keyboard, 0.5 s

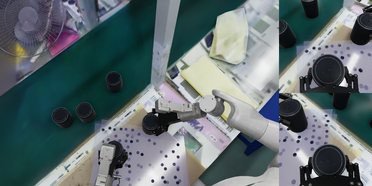R 50 937 271, -78 62 -5, -6 0 100, 69. L -97 938 156, 13 62 77, 99 0 -16, 70. Camera 1021, 0 92 39, 100 0 0

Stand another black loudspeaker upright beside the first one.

R> a35 f7 s36 q5 x41 L> d20 f4 s2 e2 x41
